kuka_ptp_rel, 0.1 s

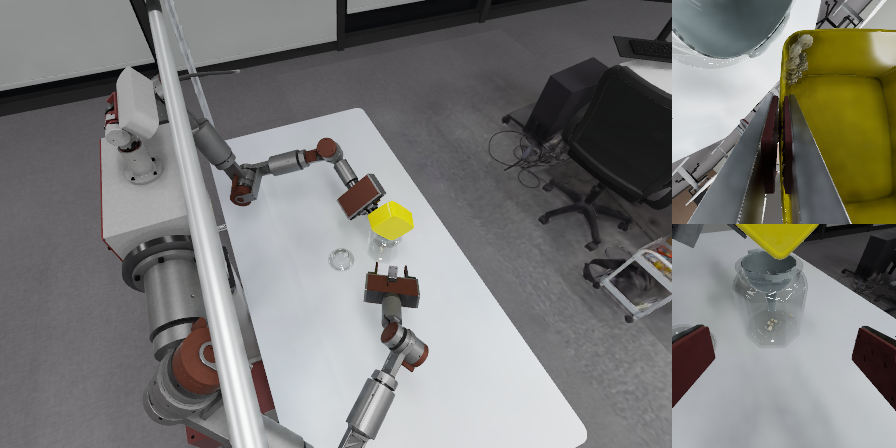R joints 139 -53 -144 -87 91 40 -38, 538 -153 159, 43 77 -47, 87 -49 1, 84. L joints -111 -102 110 -86 -56 67 -72, 563 -5 188, 18 -93 -31, 69 -11 71, 2. Camera 171 -626 1180, 21 55 -81, 93 -36 0

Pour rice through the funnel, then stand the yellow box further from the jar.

L: PTP_REL {A1 0.02, A2 -0.04, A3 -0.28, A4 0.21, A5 -0.43, A6 -0.09, A7 0.26}
L: GRIP(0.0)
